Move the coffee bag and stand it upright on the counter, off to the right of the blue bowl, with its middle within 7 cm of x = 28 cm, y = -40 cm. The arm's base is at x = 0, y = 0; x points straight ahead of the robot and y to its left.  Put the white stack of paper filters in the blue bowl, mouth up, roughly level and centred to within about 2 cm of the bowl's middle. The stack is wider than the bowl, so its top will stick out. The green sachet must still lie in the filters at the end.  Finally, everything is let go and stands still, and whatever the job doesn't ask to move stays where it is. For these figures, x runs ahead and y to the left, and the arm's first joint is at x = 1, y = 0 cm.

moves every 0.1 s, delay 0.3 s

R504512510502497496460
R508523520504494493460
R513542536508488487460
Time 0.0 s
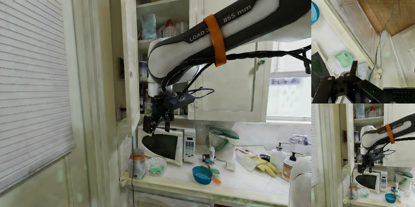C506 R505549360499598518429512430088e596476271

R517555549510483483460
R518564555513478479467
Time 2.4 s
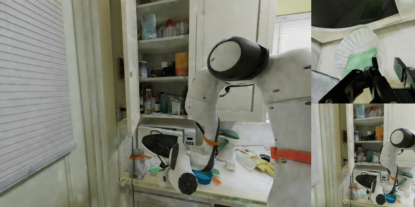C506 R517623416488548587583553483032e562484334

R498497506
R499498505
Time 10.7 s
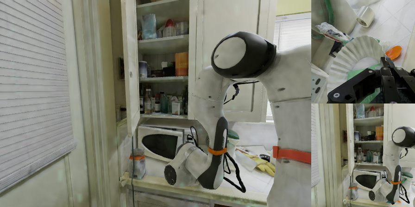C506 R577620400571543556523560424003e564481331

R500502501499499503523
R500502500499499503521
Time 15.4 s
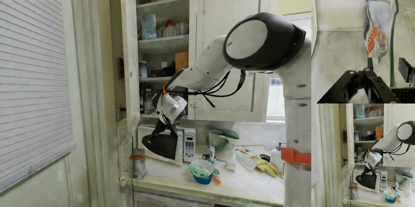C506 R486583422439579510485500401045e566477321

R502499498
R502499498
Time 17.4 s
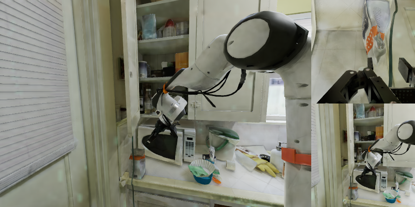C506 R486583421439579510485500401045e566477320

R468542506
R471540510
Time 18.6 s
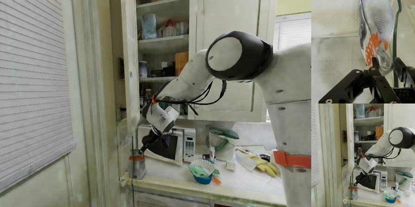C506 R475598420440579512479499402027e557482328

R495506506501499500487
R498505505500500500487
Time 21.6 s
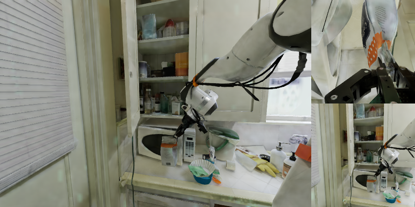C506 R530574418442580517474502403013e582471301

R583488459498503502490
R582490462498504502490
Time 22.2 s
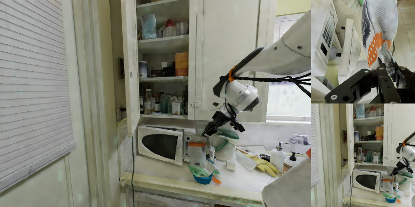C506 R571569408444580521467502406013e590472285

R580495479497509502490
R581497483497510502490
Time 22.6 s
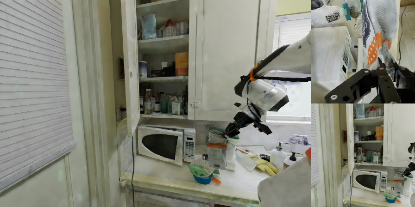C506 R598569404447580527458502409013e592473282

R567531494495508501490
R554545499495506502490
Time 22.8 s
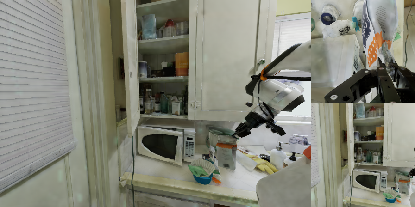C506 R611569402449580531451503413013e593473283

R532557506496504503490
R517564511496503502490
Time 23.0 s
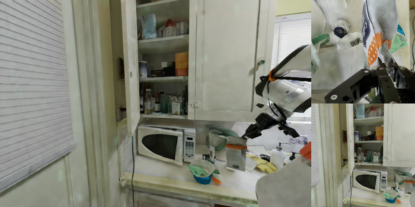C506 R624571401452580535446503416013e594472287

R506557511497501501490
R501547508497500501490
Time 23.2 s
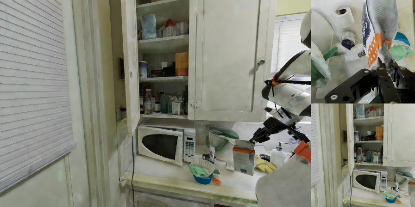C506 R632578401453581536442503418013e595472295

R499528505
R499513502
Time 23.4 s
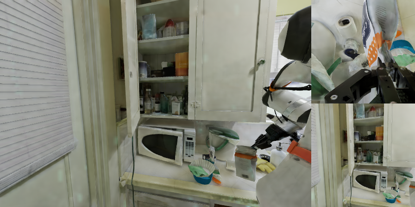C506 R635588402453581536441501419013e595473305

R499502501
R495500498501500503490
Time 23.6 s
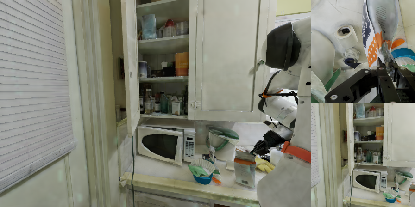C506 R636596403454582534441500419013e594474314

R494500497500500503490
R494501496500500503490
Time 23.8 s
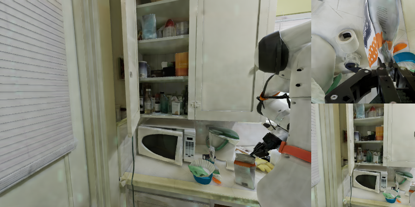C506 R637599404454582534441500419012e594475318

R493501496500500503490
R493501496500500503490
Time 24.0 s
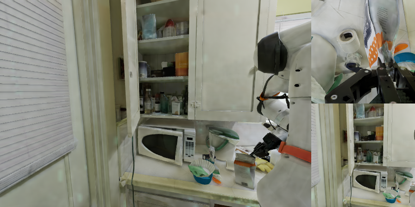C506 R637599405454582534441501419012e594475318

R493501496499500503490
R493501496499500503490
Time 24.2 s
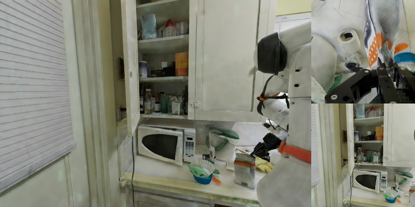C506 R637599405454582534441501419012e594475318

R493501496499500503490
R493500496499500503490
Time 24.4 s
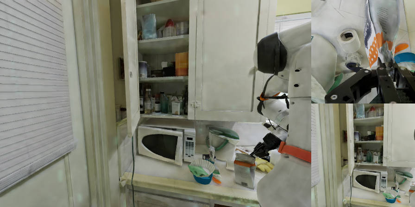C506 R637599405454582534441501419012e594475318

R493500496499500503490
R493500496499500503490
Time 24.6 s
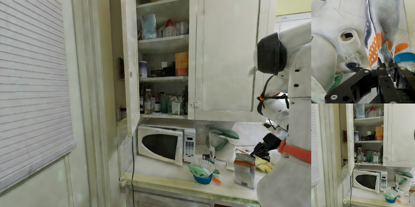C506 R637599405454582535441501419013e594475318

R494500496
R496500497
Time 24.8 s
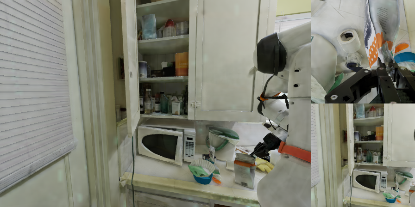C506 R637599405454582535441501419013e594475318

R497500498
R498500498
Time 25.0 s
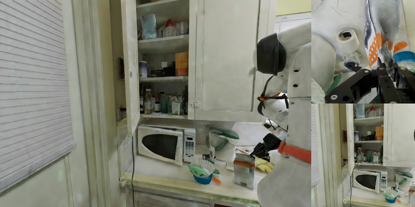C506 R636599404453581534441500419013e594475319

hold
hold
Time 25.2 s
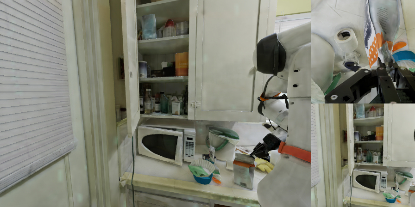C506 R636599404452581534441499419013e594475319

hold
hold
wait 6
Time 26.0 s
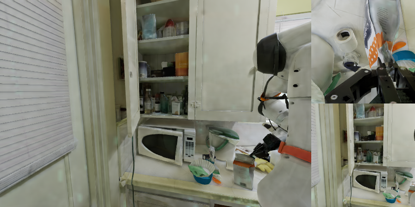C506 R636599404452581534441499419013e594475318

hold
hold
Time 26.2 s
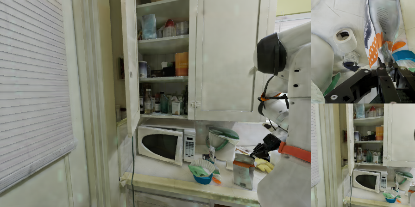C506 R635599403452581534441499419013e594475318

hold
R501499501500500499540
R501499501500500499540
R501499501500500499540
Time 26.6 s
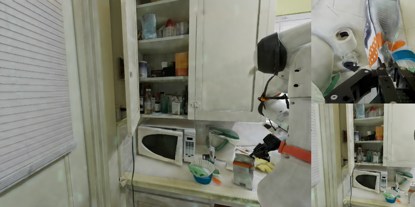C506 R635599403452581534441499419013e594475318

R503498502501500499539
R505496503501500499529
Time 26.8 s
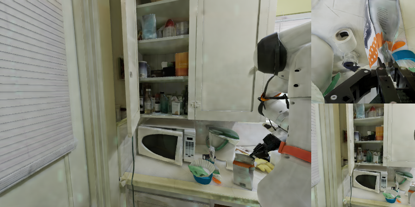C506 R635600403452581534441498419018e594475318

R505496503501500499520
R505496503501500499510
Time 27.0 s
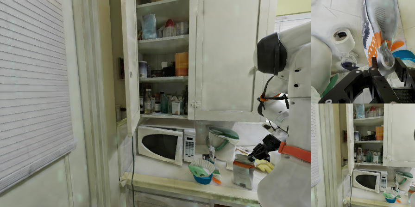C506 R634600403451581533441498419037e594475318

R504497502
R503498502
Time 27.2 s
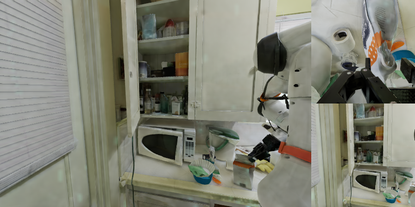C506 R634600403451581533441498419056e594475318

R503499501
R502500500
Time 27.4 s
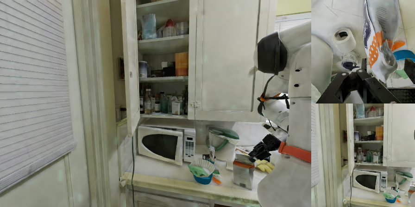C506 R635600403452581534441498419062e594475318

hold
R501501499
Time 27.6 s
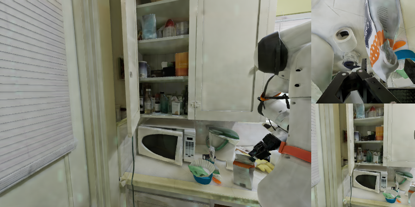C506 R635599404452581534441499419062e594475318

R501501499
hold
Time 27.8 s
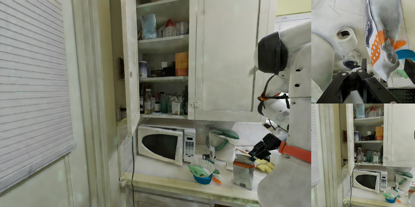C506 R635599404452581535441499420062e594475318

R504491495
R508480491
R514464486
R516450483
R515448482501501503500
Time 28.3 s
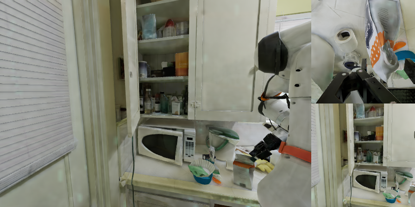C506 R637599403453581534441499419062e594475317

R511451483502501503500
R503467488501501503500
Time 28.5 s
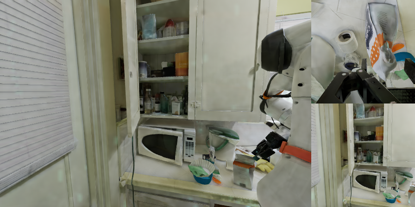C506 R639595401454583532442499419062e595474314

R497482493501500503500
R493493497500500503500
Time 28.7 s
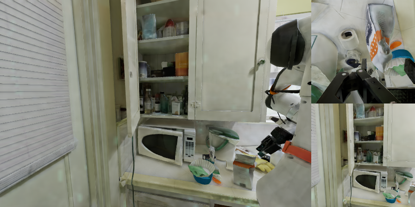C506 R642589400454583533441500419062e595474310

R492499499499499503500
R492501498499499503500
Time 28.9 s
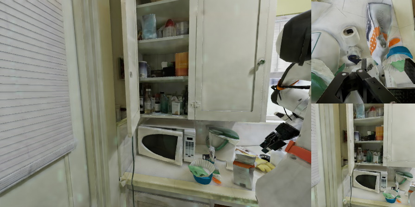C506 R645582397454582535441501420062e596473304

R493501499
R495501499
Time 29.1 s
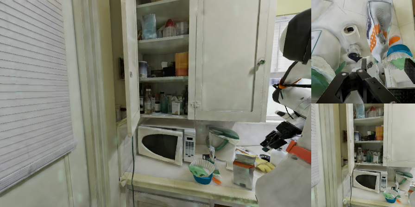C506 R645581397454581535441501420062e596473302

R497501500
R498501501
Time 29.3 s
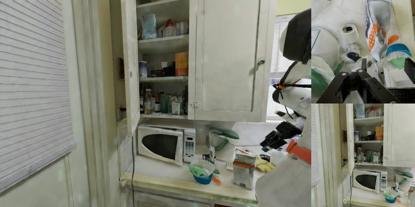C506 R644581397453581535441500419062e596473302

hold
hold
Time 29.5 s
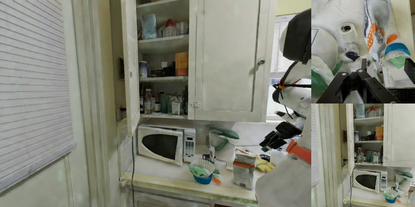C506 R643581396452581534441499419062e596473302

hold
hold
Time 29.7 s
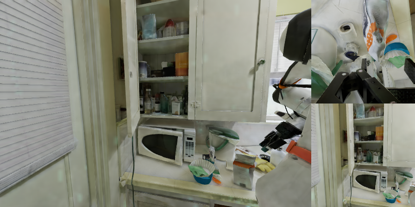C506 R643581396452581534441499419062e596473302

hold
hold
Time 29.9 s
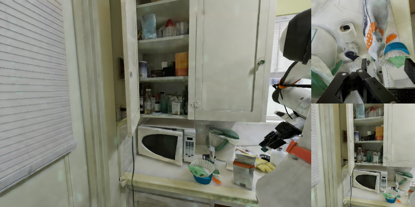C506 R643581397452581534441499419062e596473302

hold
hold
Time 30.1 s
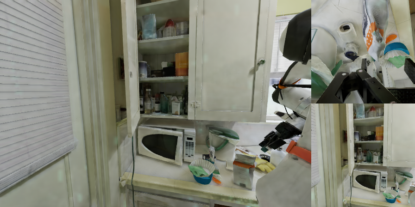C506 R643581396452581534441499419062e596473303

hold
hold
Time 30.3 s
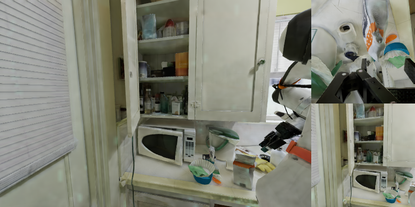C506 R643581396452581534441499419062e596473303

hold
hold
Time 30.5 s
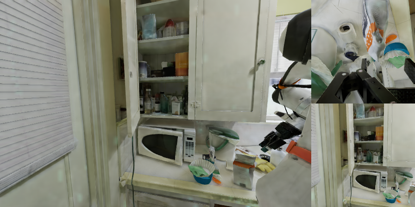C506 R643581396452581534441499419062e596473303

hold
hold
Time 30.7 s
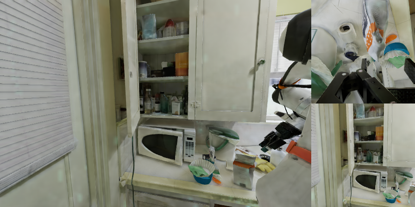C506 R643581396452581534441499419062e596473303

hold
hold
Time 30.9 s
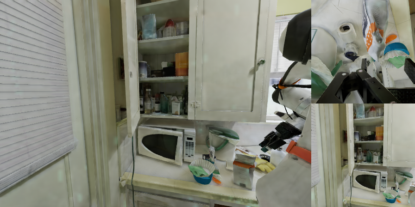C506 R643581396452581534441499419062e596473303

hold
hold
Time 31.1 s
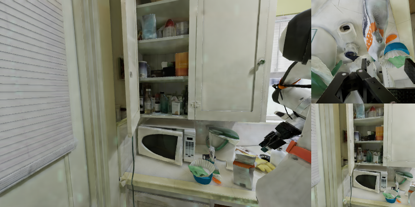C506 R643581397452581534441499419062e596473303

done
